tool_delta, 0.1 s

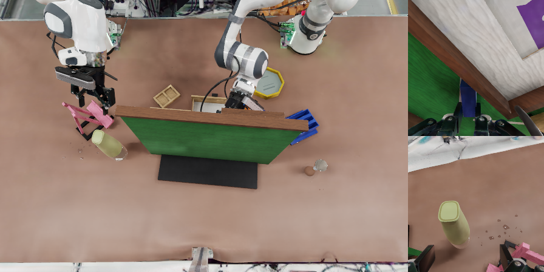R -402 771 375, -23 81 -55, -94 -5 32, 85. L 46 867 307, -43 28 -86, -62 -78 6, 17. Camera 1042, -1 94 34, 100 2 0

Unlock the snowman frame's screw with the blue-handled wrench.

R500500500 L501504497495501493483
